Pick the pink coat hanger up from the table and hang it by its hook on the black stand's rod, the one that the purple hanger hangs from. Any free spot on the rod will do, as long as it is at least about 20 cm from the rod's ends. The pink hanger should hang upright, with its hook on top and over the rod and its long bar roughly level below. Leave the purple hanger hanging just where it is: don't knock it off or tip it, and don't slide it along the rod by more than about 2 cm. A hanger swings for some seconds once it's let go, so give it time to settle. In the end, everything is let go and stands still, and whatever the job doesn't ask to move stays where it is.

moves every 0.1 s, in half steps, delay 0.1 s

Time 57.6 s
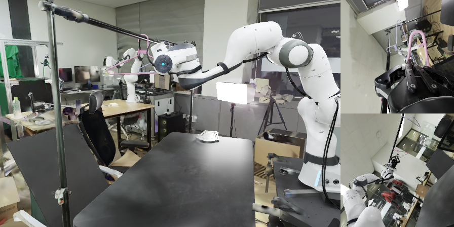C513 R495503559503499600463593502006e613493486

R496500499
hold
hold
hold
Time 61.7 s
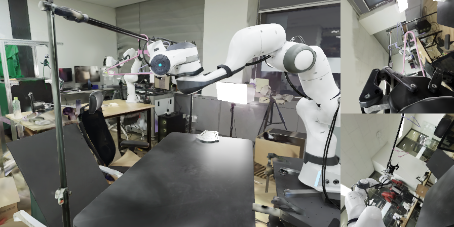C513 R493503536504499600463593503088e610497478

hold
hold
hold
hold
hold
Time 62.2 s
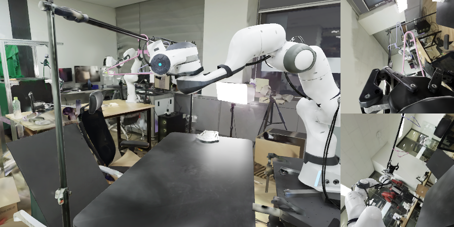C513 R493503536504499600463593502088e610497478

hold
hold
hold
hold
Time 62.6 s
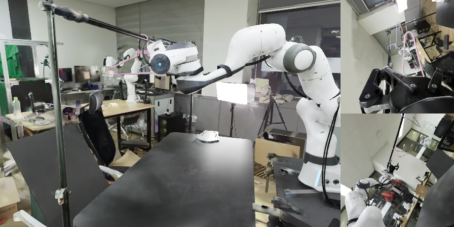C513 R493503536504500600463593502088e610497478

hold
hold
hold
hold
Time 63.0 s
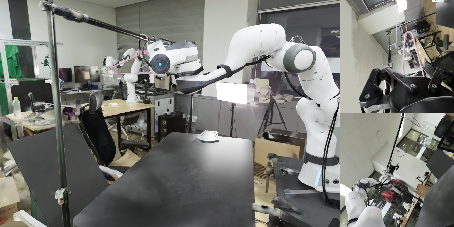C513 R493503536504500600463593502088e610497478

hold
hold
hold
hold
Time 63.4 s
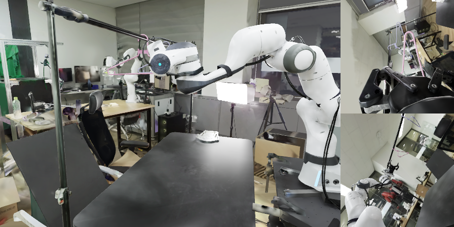C513 R493503536504500600463593502088e610497478

done
